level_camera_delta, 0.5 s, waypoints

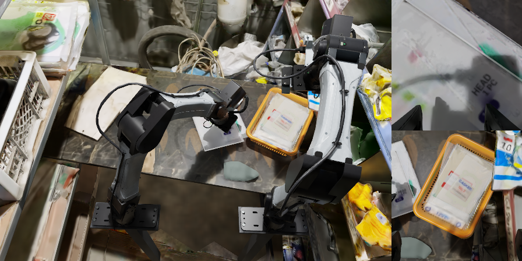R 289 571 526, 4 88 46, 100 -2 -5, 98. L 86 828 600, 15 88 44, 81 14 -57, 53. Camera 883, -1 83 56, 100 1 0

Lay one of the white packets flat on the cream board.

R500500500500500500500 L474538524482457490522
